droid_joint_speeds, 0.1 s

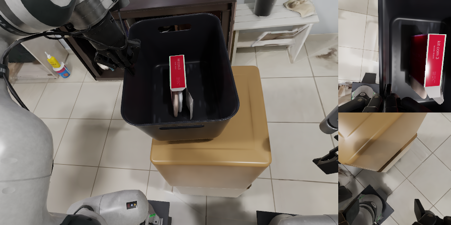R joints 7 -74 -8 -148 1 83 -42, 197 -298 456, 15 16 -98, 72 -70 0, 89. L joints 16 -28 -14 -98 -16 71 -11, 357 216 609, 0 -16 -99, 14 -98 15, 5. Camera -7 -6 1030, 47 20 -86, 11 -98 -17

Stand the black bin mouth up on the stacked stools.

[0.00, 0.00, 0.00, 0.00, 0.00, 0.00, 0.00, 0.00, -0.08, 0.02, -0.18, -0.06, -0.05, 0.11, -0.03, 1.00]
